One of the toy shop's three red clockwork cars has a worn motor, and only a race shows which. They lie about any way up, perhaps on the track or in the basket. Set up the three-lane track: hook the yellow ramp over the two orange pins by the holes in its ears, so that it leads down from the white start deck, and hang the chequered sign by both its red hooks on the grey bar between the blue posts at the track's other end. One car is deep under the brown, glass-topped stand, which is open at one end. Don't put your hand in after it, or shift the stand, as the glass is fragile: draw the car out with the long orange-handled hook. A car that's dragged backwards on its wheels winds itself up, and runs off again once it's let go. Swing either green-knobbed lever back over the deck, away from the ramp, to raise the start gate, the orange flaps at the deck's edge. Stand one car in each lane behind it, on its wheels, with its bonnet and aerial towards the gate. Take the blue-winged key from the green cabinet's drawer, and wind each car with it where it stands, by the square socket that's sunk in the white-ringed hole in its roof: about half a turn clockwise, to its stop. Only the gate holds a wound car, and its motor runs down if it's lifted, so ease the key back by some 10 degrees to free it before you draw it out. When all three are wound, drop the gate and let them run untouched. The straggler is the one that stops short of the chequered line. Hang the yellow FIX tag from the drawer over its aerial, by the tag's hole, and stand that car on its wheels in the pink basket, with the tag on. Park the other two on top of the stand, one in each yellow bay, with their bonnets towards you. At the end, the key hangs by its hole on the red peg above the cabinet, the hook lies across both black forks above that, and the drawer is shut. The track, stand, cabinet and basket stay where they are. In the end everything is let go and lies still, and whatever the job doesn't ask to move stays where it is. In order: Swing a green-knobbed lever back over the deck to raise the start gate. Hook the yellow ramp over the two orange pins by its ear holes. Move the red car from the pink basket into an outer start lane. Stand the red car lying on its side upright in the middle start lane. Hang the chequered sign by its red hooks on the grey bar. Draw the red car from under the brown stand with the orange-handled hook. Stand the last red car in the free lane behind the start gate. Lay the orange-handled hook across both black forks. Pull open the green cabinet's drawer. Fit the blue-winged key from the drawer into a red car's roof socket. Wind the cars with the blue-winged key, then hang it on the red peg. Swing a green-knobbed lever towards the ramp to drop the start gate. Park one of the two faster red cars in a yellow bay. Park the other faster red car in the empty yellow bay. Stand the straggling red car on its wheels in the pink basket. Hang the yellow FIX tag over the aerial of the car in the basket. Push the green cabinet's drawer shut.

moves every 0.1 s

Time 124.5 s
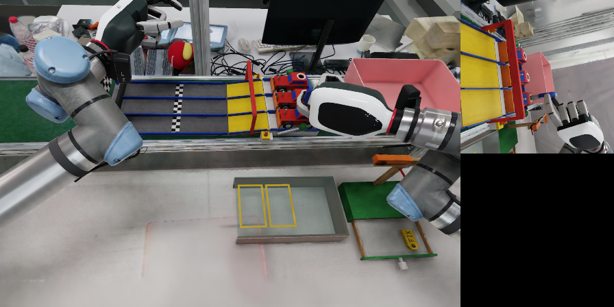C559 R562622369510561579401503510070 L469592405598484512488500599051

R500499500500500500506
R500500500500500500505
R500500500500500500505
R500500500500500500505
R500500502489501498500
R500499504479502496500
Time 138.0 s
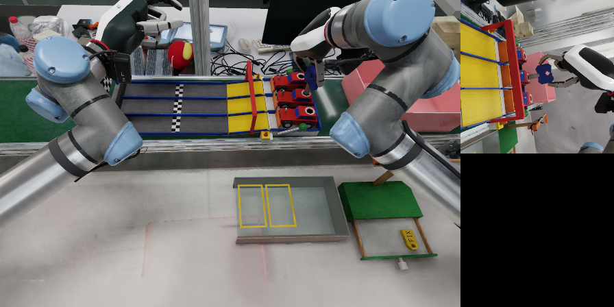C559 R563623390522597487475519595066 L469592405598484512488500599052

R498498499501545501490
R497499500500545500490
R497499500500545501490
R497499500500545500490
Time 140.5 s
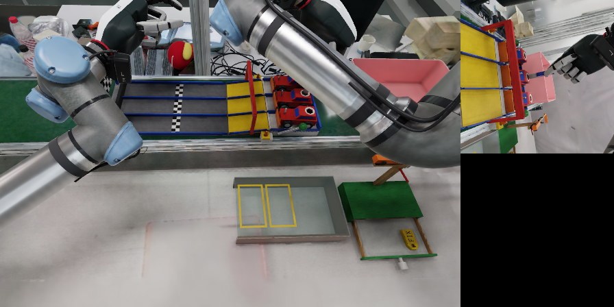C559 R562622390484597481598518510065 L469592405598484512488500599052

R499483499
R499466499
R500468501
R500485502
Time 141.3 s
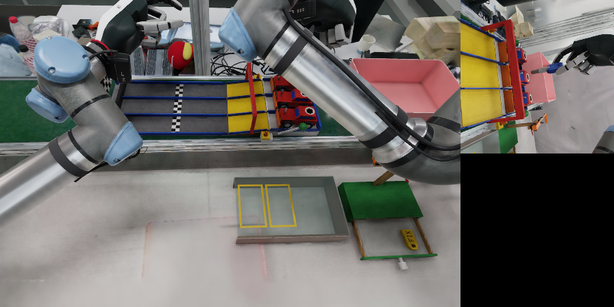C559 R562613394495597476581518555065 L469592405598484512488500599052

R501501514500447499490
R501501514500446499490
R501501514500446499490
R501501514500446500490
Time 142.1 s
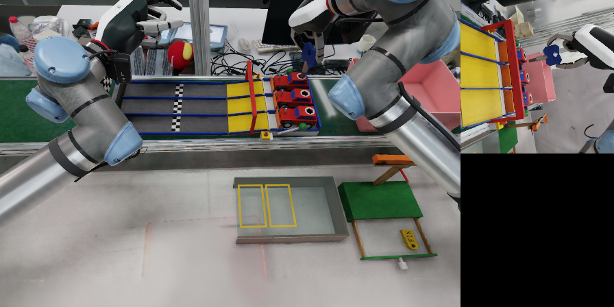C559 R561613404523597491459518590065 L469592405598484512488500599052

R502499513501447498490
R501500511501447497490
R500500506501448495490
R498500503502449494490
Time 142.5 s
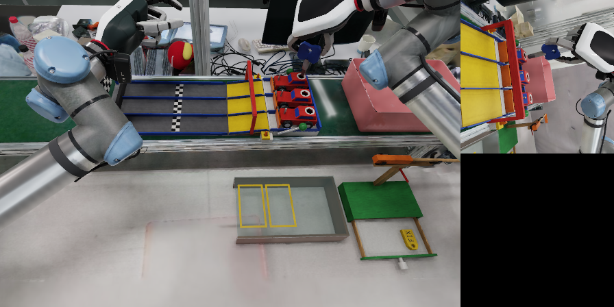C559 R561614408527596510413520544065 L469592405598484512488500599052

R497500499503458494490
R498502498503467495490
R499501499502483498490
R500499500501493499490
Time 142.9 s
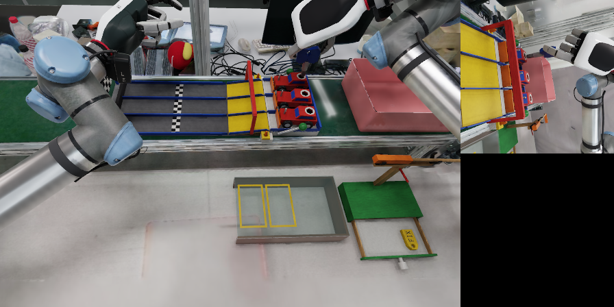C559 R560615407526594522404524510065 L469592405598484512488500599052

R500498501
R501498501
hold
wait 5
R500501501500500501490
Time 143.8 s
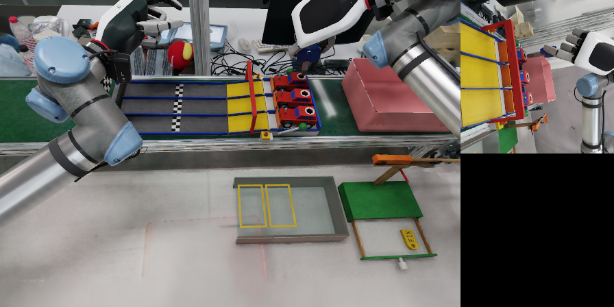C559 R560615407526594523404524510065 L469592405598484512488500599052

R500502501
R500502501
hold
R499504500
R499509500
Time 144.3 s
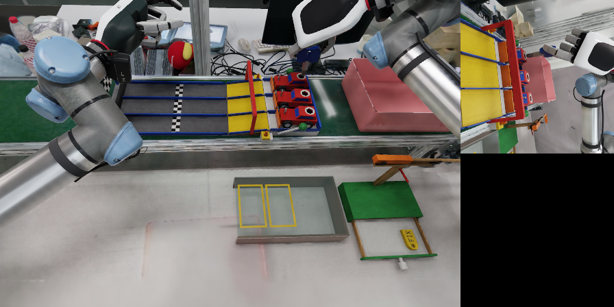C559 R560615407525594523403524510065 L469592405598484512488500599052

R499513500
R499515499
R500515499
R500515499
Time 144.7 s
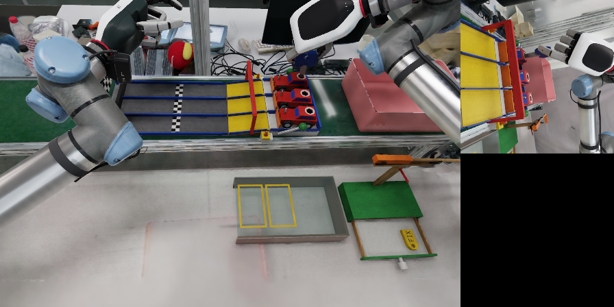C559 R560619407525594523403524510065 L469592405598484512488500599052

R500510499
R500506499
R501503500499509502490
R501502501499517503490
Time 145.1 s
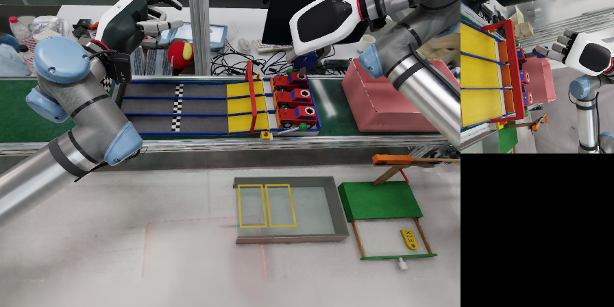C559 R560621408526594521404522516065 L469592405598484512488500599052

R502502501497531505490
R503502502497538506490
R504503501497544506490
R503503500499544504490
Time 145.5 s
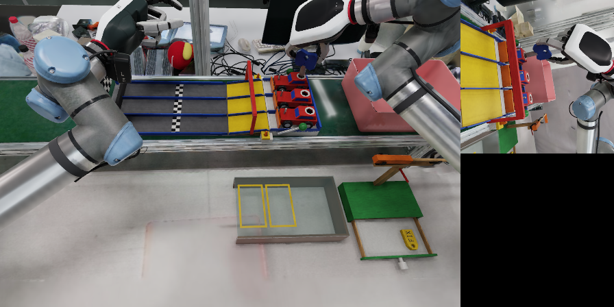C559 R561621409525597506421517559065 L469592405598484512488500599052

R501502498499545502490
R500502498500545501490
R499502498500545501490
R497501498500544501490
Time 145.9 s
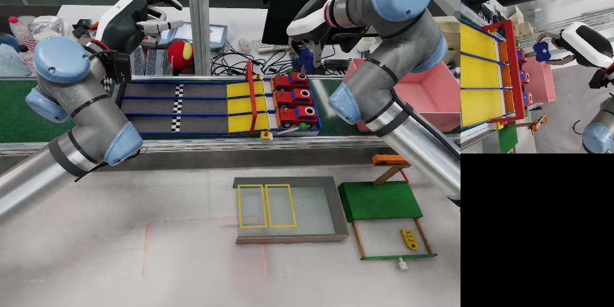C559 R562622409523597491467516593065 L469592405598484512488500599052

R497501498500544501490
R497500499500545500490
R498501499500545500490
R497501499500545500490
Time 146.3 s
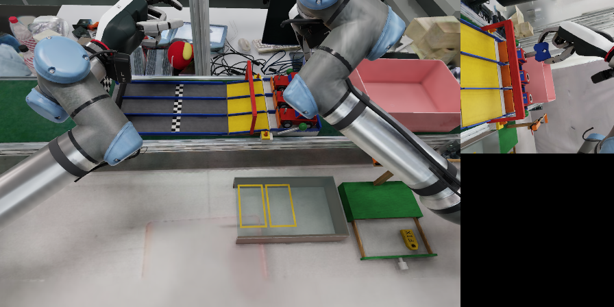C559 R562622409514597480524516596065 L469592405598484512488500599052

R497501499500544501490
R497500499500545500490
R498500499500545501490
R499498499501545501490
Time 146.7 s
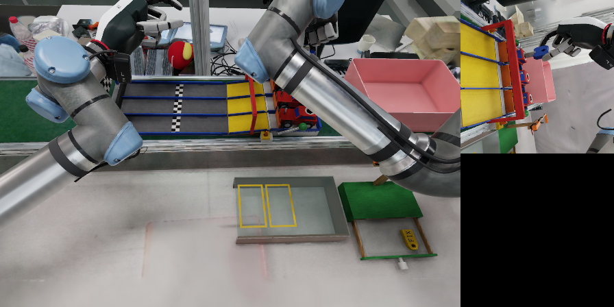C559 R562622408502597476567517572065 L469592405598484512488500599052

R500499498503545504490
R500499497504545505490
R501499496505540505490
R500499496505535504490
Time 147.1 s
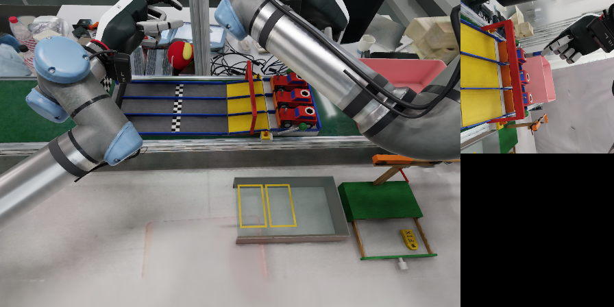C559 R562622407484598485596519521065 L469592405598484512488500599052

R499499497504527502490
R499499498502522502490
R499499499501512501490
R499499500501505501490
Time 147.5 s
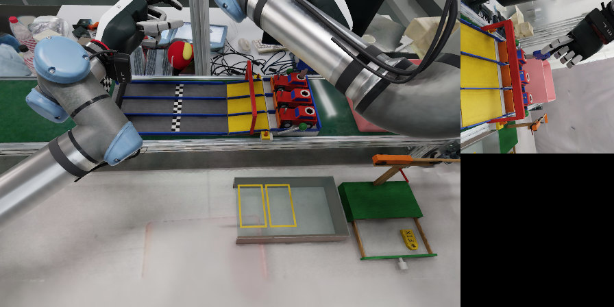C559 R562622406479598492598521497065 L469592405598484512488500599052

hold
hold
hold
hold
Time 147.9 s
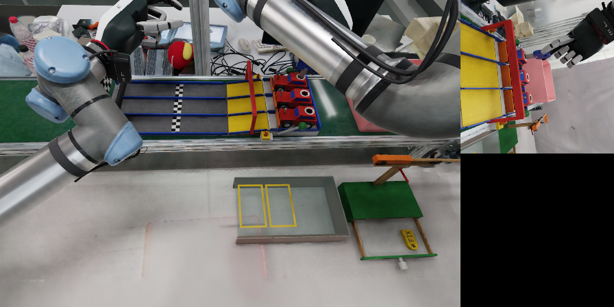C559 R562622406479598493598521497065 L469592405598484512488500599052

R499501500500502500490
R499500500500504500490
R499500500500498500490
R500499501500491500490
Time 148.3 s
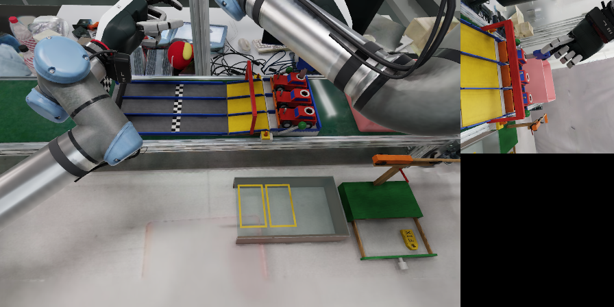C559 R562622407479598493598521497065 L469592405598484512488500599053

R501500500500485500490
R501502499499486499490
R501503498499491500490
R501503499499497500490
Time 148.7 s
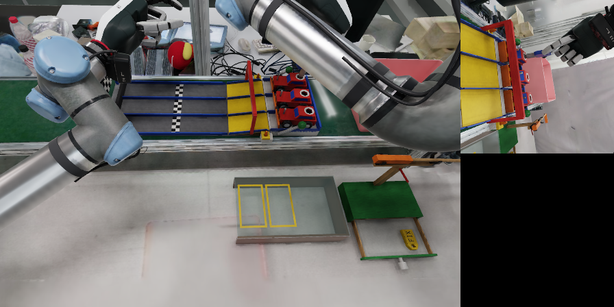C559 R562622407480597490597521512065 L469592405598484512488500599053

R501503499
R500502499
hold
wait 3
R500483499
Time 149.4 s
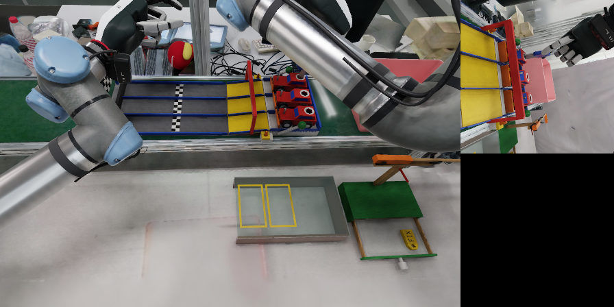C559 R562622407480597489597521511065 L469592405598484512488500599053

R500465499
R501469500
R501485502
R507497493498481496490
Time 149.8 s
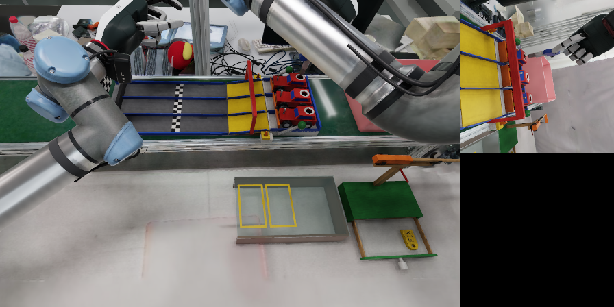C559 R562613406481597488597521513065 L469592405598484512488500599053

R514496485496463493490
R523499471495450492490
R527504466494451493490
R527509460494451496490
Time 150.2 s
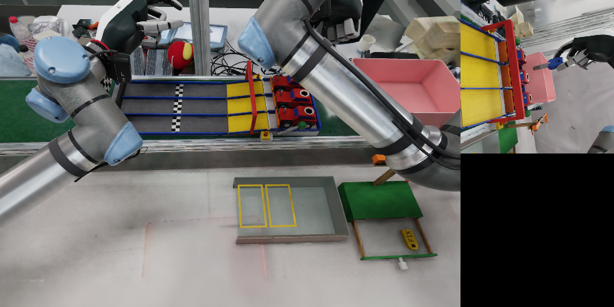C559 R569613396500597477575516565065 L469592405598484512488500599053

R526512459493451497490
R525516454492451499490
R525517452491451499490
R525519447490451500490
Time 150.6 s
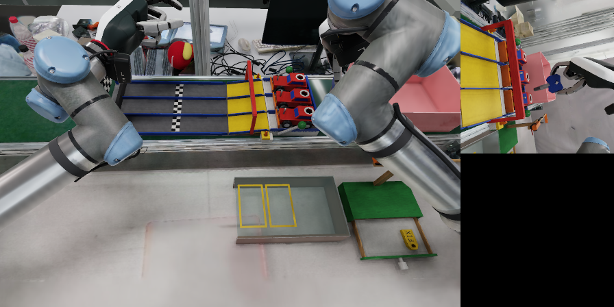C559 R578618380518594472522524595065 L469592405598484512488500599053

R525520443490451500490
R526522439490452501490
R526523437489453501490
R526529437490454502490
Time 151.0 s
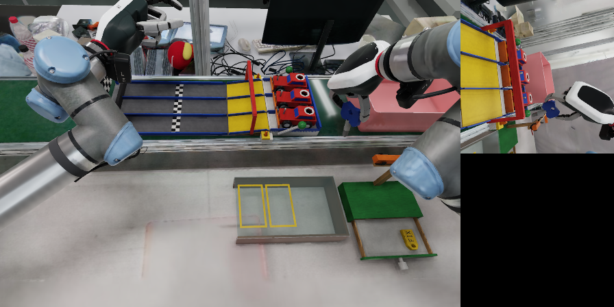C559 R586626357533591476463536586065 L469592405598484512488500599053

R526534439491455503490
R531540443493457505490
R536542447494458505490
R546543454496463504490
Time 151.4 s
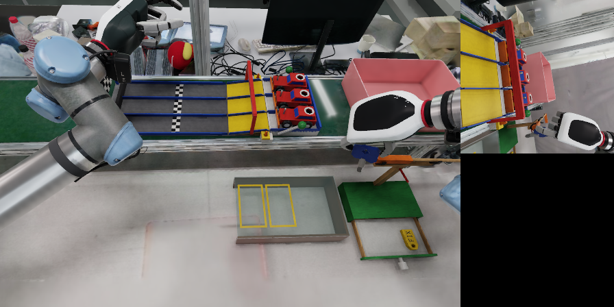C559 R597641336538592487422539550065 L469592405598484512488500599053

R551541459498466503490
R557538468500471502490
R560537473501472501490
R561532483502476500490
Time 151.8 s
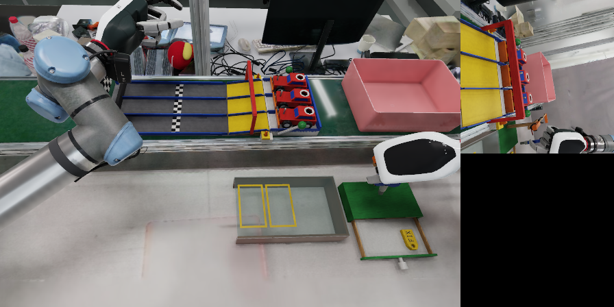C559 R618655325538593502409537516065 L469592405598484512488500599053

R560528488503478500490
R550521497503483500490
R542517500503486500490
R522508502502492500490
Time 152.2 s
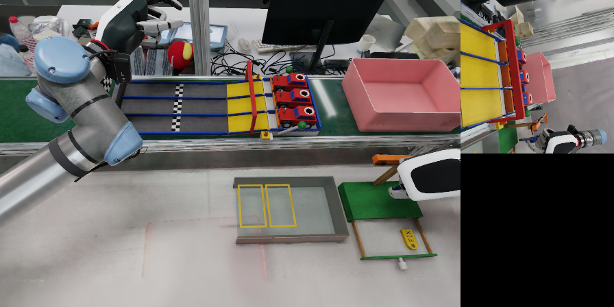C559 R635663323536592513407537498065 L469592405598484512488500599053

R510503501501497500490
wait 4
R500499501
R500499502
R500500503
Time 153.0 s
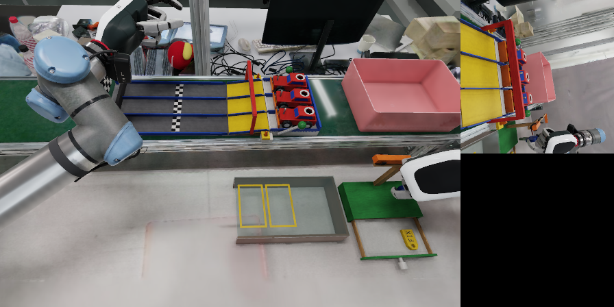C559 R636663324536592514407537497065 L469592405598484512488500599053

R500500503
R500500502501500500490
R500500502
R500500502
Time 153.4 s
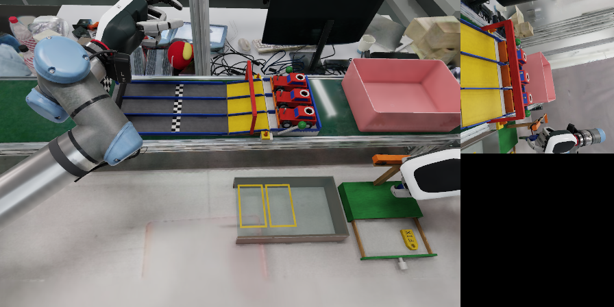C559 R637663325536592515407537497065 L469592405598484512488500599053

R500501502
R500501502
R500501502
hold
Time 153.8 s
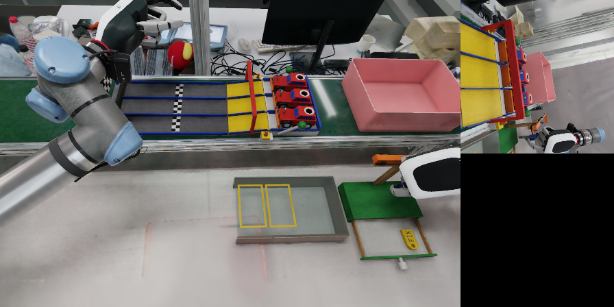C559 R637663325536592515407537497065 L469592405598484512488500599053

hold
R500500501501499501490
R500500502
R500500503
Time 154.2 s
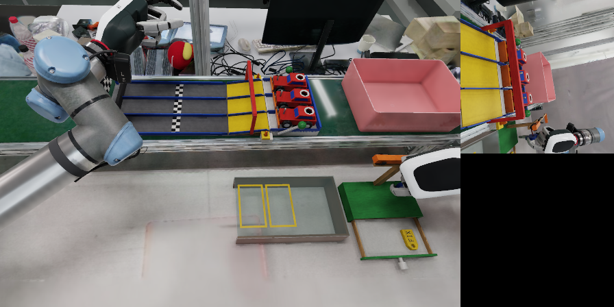C559 R636663326535592516407536497065 L469592405598484512488500599053

R500500502
R500501503501500500490
R500501503
R500501503
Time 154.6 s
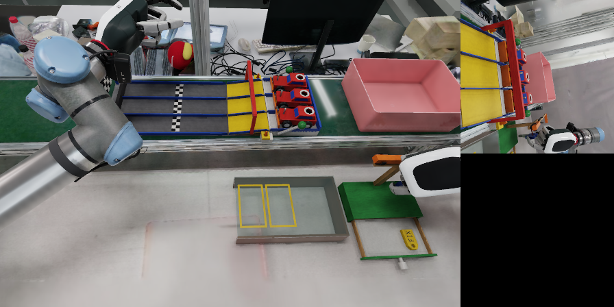C559 R637663327535592517407536497065 L469592405598484512488500599053

R500500502501499500490
R500500502
R500500503
R500501503501499501490
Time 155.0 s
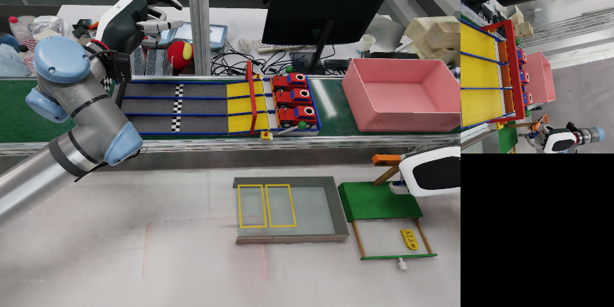C559 R636664328535592518407536497065 L469592405598484512488500599053

R499500503
R499500502502499501490
R500500502
R500501503
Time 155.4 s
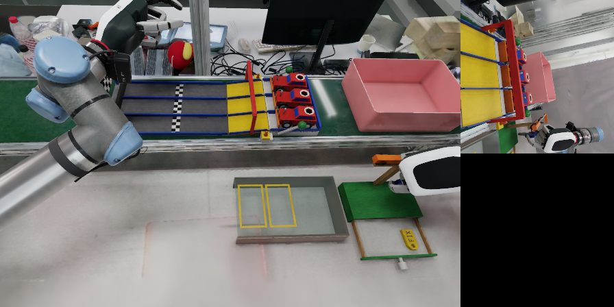C559 R636663329534592520407535496065 L469592405598484512488500599053

R500501502501499500490
R499501503502499500490
R500501502503499500490
R500501502502499501490
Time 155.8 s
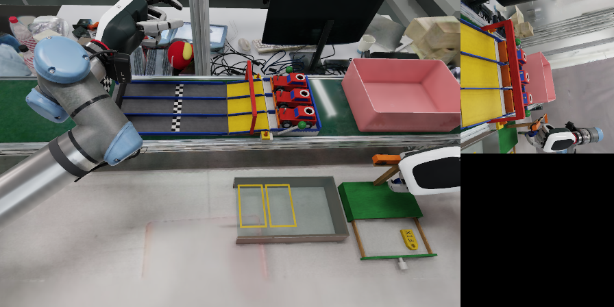C559 R636664330534591523407535496065 L469592405598484512488500599053

R500500502502499501490
R499501502
R500500502502499500490
R499501502502498501490
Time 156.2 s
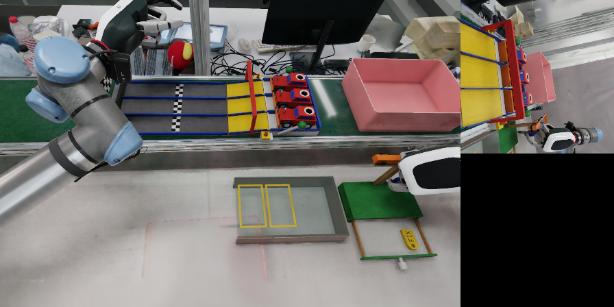C559 R636664331533591524406535496065 L469592405598484512488500599053

R500501503503498501490
R500501503
R500500503502499500490
R499501502502499500490
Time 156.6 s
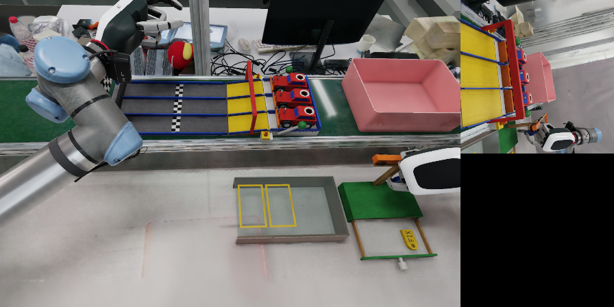C559 R636664332532591528406534495065 L469592405598484512488500599053

R499501502
R499502501
R499502500
R500502500
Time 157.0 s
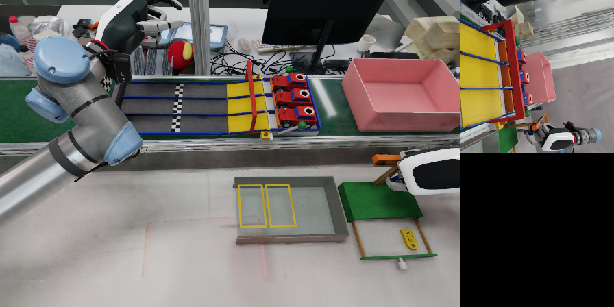C559 R636664332531590529406534496065 L469592405598484512488500599053

hold
hold
hold
hold
R499500500501499501530
